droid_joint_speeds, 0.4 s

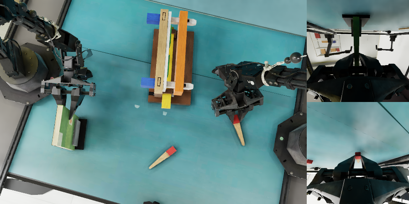R joints -23 14 39 20 64 23, 32 -233 16, -43 -26 -86, 49 -87 1, 18. L joints 30 5 67 -68 81 -17, -110 268 113, -95 -19 -26, 20 -98 -1, 15. Camera -206 -21 979, 23 6 -97, 26 -97 0

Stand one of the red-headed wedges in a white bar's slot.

[0.00, -0.15, -0.04, -0.04, 0.18, 0.07, 1.00, 0.00, 0.00, 0.00, 0.00, 0.00, 0.00, 1.00]
